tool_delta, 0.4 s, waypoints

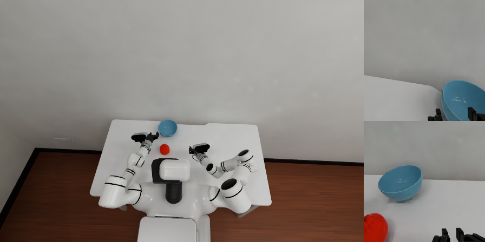R 52 1247 617, -34 60 72, 94 19 28, 18. L -220 1210 712, 15 52 84, 97 -25 -3, 47. Camera 1344, -1 83 56, 100 2 0

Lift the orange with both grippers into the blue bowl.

R487429520514475502498 L495519524519481477499
